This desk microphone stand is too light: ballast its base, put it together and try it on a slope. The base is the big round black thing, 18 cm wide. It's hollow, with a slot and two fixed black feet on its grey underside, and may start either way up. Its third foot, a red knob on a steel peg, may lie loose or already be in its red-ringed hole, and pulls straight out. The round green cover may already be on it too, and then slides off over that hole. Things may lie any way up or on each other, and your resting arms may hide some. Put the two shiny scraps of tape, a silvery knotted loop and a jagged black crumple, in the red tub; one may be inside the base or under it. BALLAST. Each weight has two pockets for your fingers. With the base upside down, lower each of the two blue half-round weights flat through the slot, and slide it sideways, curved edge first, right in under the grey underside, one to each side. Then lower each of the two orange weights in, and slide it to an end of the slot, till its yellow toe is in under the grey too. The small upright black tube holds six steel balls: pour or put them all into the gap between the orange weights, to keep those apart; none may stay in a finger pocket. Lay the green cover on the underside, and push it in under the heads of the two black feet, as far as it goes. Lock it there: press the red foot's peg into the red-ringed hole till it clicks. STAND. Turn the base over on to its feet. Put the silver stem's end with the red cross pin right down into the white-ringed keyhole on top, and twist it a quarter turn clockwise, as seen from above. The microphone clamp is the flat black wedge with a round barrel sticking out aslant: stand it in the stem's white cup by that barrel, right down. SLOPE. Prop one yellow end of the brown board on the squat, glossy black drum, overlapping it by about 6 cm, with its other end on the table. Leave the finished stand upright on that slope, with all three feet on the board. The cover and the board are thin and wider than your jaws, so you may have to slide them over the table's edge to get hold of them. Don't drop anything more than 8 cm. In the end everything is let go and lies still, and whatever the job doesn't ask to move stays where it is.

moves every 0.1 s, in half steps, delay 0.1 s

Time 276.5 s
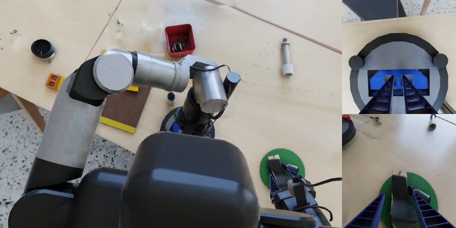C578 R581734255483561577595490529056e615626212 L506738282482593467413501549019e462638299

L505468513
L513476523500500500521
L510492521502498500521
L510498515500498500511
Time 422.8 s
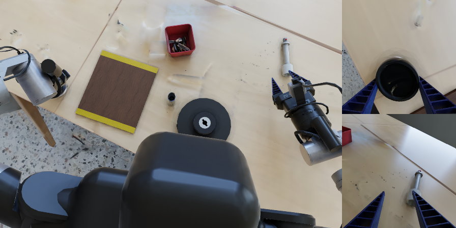C578 R589730336481536591594481528057e606670213 L393741325478594525574500567072e377633268

R532504519500530520500
R532506513500524516500 L498502502
R527502511499520512500 L498502502
R517500506499512506500
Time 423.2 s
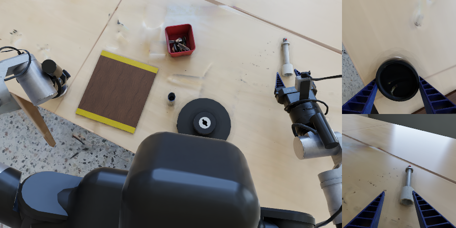C578 R594731339491535593599491513057e600680211 L393742325478594525574500567072e377633268

R513500505501508506500
R513498507501510508500
R513502507499510508500 L498500502
R513498507501508506500 L498502502
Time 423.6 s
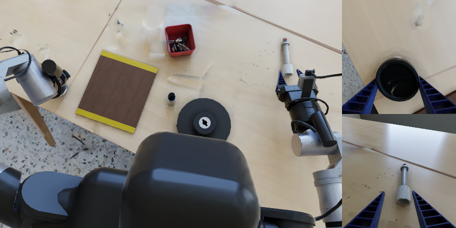C578 R596732340496536593600497506057e596685211 L393742326477594525574500567072e377633268

R513498507500508504500
R511500505500508504500
R511498507501508506500
R508500503500506504500
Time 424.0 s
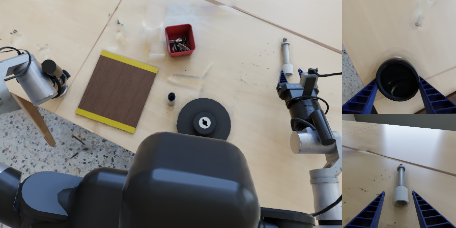C578 R598733341499536593600500501057e593687211 L393742326477594525574500567072e377634268

R506498501
hold
hold
hold
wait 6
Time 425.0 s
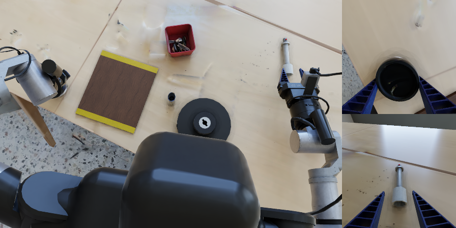C578 R599733341500535594600500500057e592688212 L393742326477594525574500567072e377634268

R501514506
R501528510
R497530510498502500500
R497520508
R497514508
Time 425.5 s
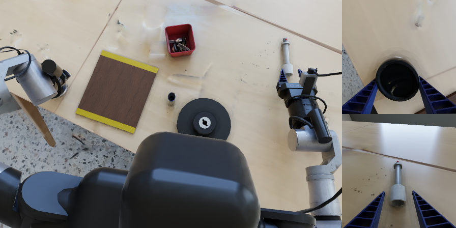C578 R599737343501536593600501498057e592689214 L393742326477594525574500567072e377634268

R497514506
R495514507
R495512507
R495512507
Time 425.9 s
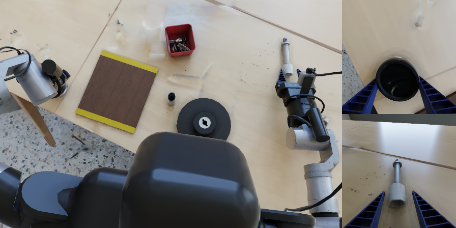C578 R600740344502536593600500498057e591690216 L393742326477594525574500567072e377634268

R495514507
R495510507
R494506503500498500460
R494502503500498500460
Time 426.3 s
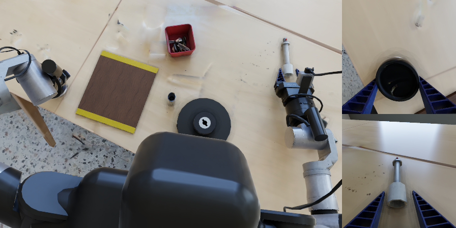C578 R599742344501536593600501498043e591690217 L393742326477594525574500567072e377634268

R498500502500500500460
R496500502500500500469
R496500500500500500469
R496500500500498500469
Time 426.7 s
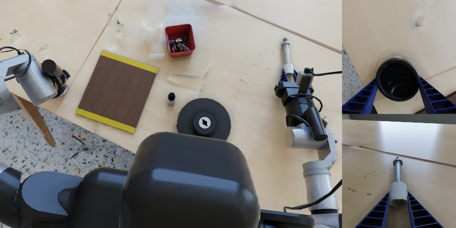C578 R599742345501536593600501498033e591689217 L393742326477594525574500567072e377634268

R496500500
hold
R496500502
R496500502
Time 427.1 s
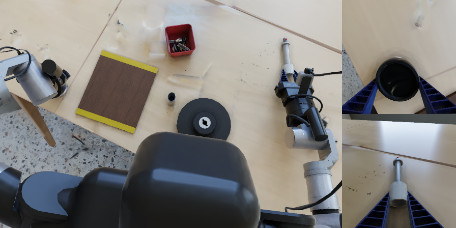C578 R599742345501536593600501499033e592689217 L393742326477594525574500567072e377634268

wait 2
R496470498 L500500500500500500533
R494440497498498498490 L500500500500500500533
R494422501 L500500500500500500526
R483438494494494497490 L504470498500500500507
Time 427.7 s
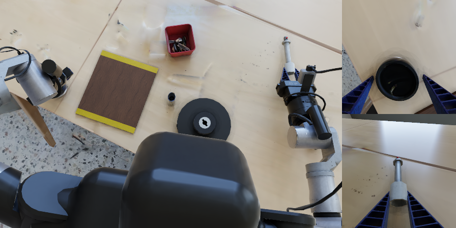C578 R598733344500538593600500500033e593688215 L393742326477594525574500567103e377632267

R474458483485490496490 L510440497
R472464483485488496490 L512428501500502502500
R461464476481484494490 L533454510496516502488
R450466469475482493490 L555474522492528503488
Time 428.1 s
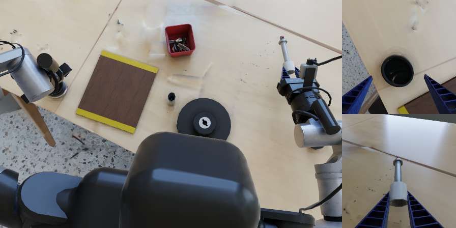C578 R592727339494551586600498509033e598682214 L396731326477594525577502563098e378629267

R444462470475480493490 L565488527490530501493
R444462470475478493490 L562494533492530503500
R444464468473480493490 L560498532492530503500
R444464468473480493490e521466544 L562500531492530501500
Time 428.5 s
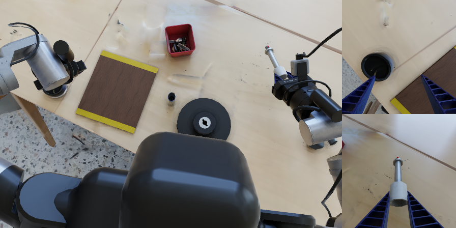C578 R581721331485568572597497523033e605673220 L409730332481595523590508543092e382633275

R444466468473480493490e514470551 L562500531492530501500
R446466470475482491490 L562500531492528499500
R444466470475482491490 L560502532492526499500
R444468468475482491490 L558504534492526499500
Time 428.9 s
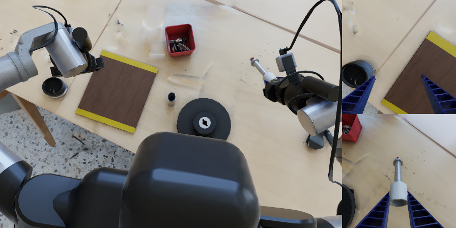C578 R570715323481582553593498536033e608666231 L422731338486597520597510521092e389638283

R446468470475484491490 L551504527494522499500
R444470470475484491490 L539502522496516498500
R443472472477484490490 L536504518496514498500
R445472472475486491490 L536504520496514498500
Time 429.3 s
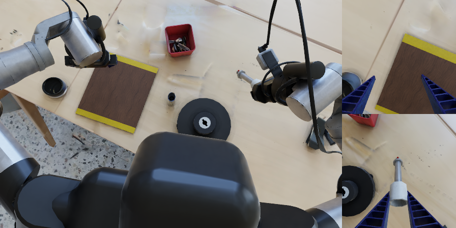C578 R559709316482592534588500547033e605660247 L432732343490598518599509506092e396641289

R444472470475488489490 L538504520496516496500
R443472472477488488490e466454576 L536504520496514496500
R442476470475490489490e464446572 L536506520498514496500
R451476471474492485490 L538506520498514496500
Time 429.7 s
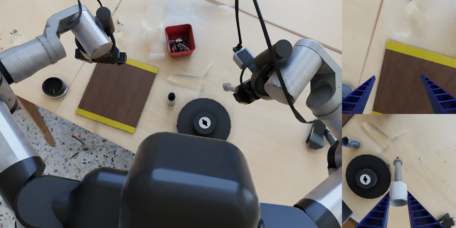C578 R546704308489599511584503553033e596652264 L441734347494599516599507491092e403644294

R444478468474492485490 L538506520496514496500
R442476468476494486490 L539504522496514496500
R448478469476498483490 L536504520498514496500
R450480469476500481490e431430552 L536506518498512496500
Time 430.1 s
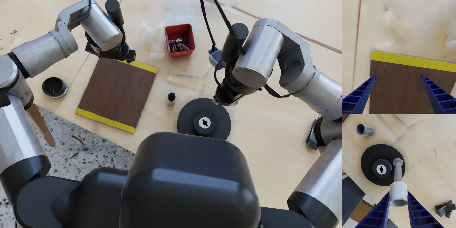C578 R534699300500600491584505555033e585643276 L449736351498599514598504480092e410647297

R470488485487498487490 L523502512498506498500
R477490488489500489490 L519500512500506498500
R472490479484504486490e448466524 L519502512500508498500e519514504
R470490479484504486490 L523504510498506496500e521516504
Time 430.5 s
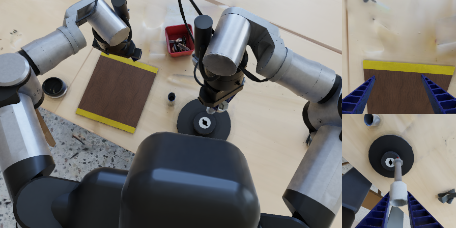C578 R528697296508598481584504554033e576636282 L453736354500599514597503475092e414648298

R483492490491502489490 L513504507498504498500
R487504491493500493490 L511504505498504498500
R489512493493502495490e480478504 L513502505
R491514491494502497490e484474504 L513500507500504498500
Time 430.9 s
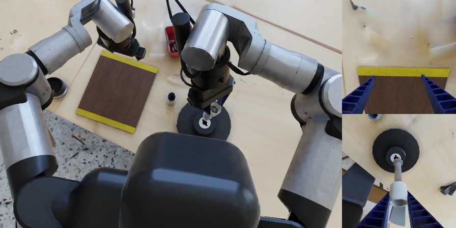C578 R525698294513596474586503552033e568632285 L456737355502599512596502471092e417650299

R498508498498500496490 L511500507
R496508496498500496490 L511500505
R493508495 L510498503500502498500
R495506494498500496490e484472502 L508498503
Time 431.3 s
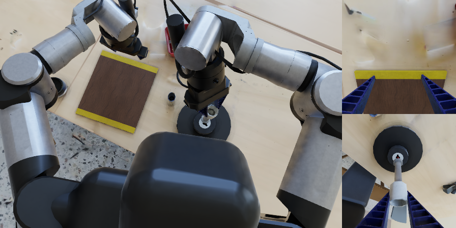C578 R524699293515595473586502551033e566629285 L457738356503599512595501469092e419651299

R493508495e480466500 L509500505500502498500
R500506502500500496490 L508500503
R500504498 L506498501
L504498502
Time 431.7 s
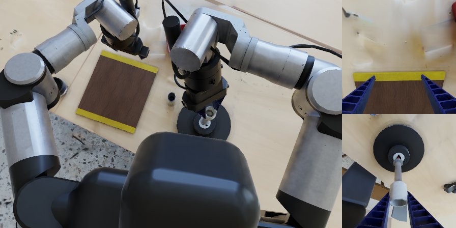C578 R523701293516594471586501551033e564626285 L458738356503599512595501468092e420651300

L504498502
hold
L502496500
hold
hold
L504498500
L504498500
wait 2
R502500500
R504502500500502496490
R504506500
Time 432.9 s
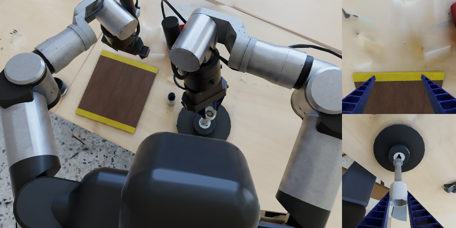C578 R524701292517594471586500551033e563625285 L458738356504599512595500468092e420651300

R500508502e492472497
R500510502e494468497
R505510508
R502510504
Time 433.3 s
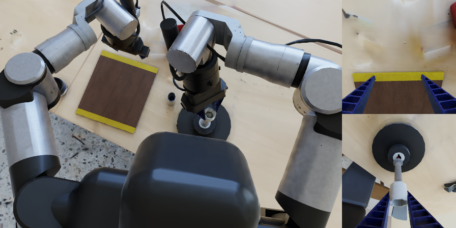C578 R524703292518594471586500551033e562622285 L458738356504599512595500468092e420651300

R500510502
R500514502e496488498
R500516502e496486498
R500500500
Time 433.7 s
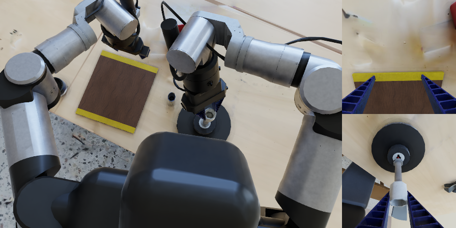C578 R523703292518594471586500551033e561621285 L458738356504599512595500468092e420651300

hold
hold
hold
R500494502
R502486504502500502490
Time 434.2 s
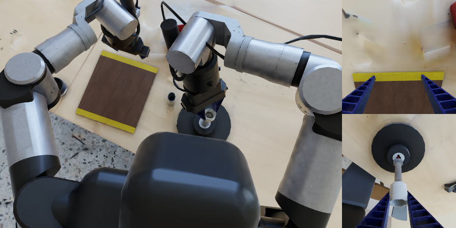C578 R523703292518594470586500551033e561620285 L458738356504599512595500468092e420651300

R503488506
R500494502
hold
hold
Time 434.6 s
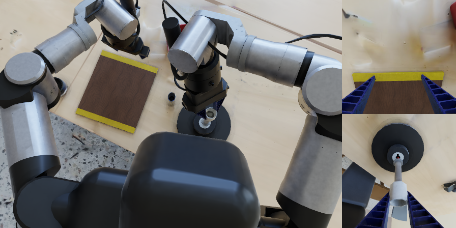C578 R524702292517594471586500551033e562619285 L458738356504599512595500468092e420651300

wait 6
R500500502
R498498504
R498502502
R498508500
R498512500
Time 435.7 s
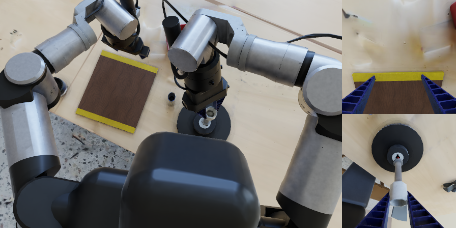C578 R524701293517594472586500550033e561619285 L458738356504599512595500468092e420651300

R500516500e490496501
R500514500e490494501
R502510500
R500514500
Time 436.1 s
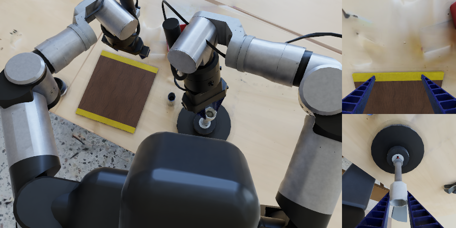C578 R524704293517594472586500550033e561619285 L458738356504599512595500468092e420651300

R500514500
R500516500
R500514500
R500514500
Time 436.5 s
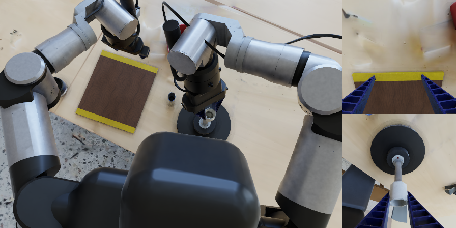C578 R524705293517594472586500550033e561619285 L458738356504599512595500468092e420651300

R500512500
R500512500
R500512500
R500512500
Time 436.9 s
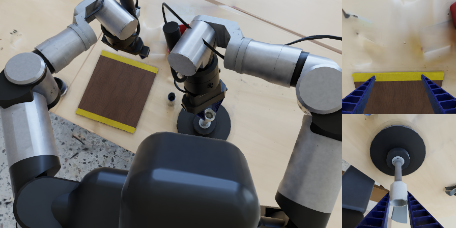C578 R524707293517594472586500551033e561620285 L458738356504599512595500468092e420651300

R500510500
R500506500
R500504500
R500504500
